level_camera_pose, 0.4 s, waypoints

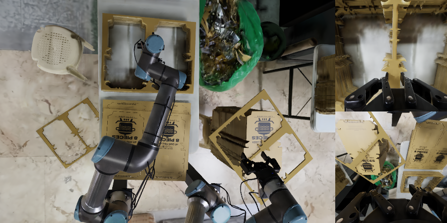R 514 908 -232, -1 87 50, -100 -1 -1, 88. L 103 1257 284, 1 99 17, -100 0 3, 40. Camera 2089, 16 99 -5, 99 -16 0
R628727192499587550400499499088 L526814321501599517400500503040

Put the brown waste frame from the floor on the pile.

L525816321500599517400500502070
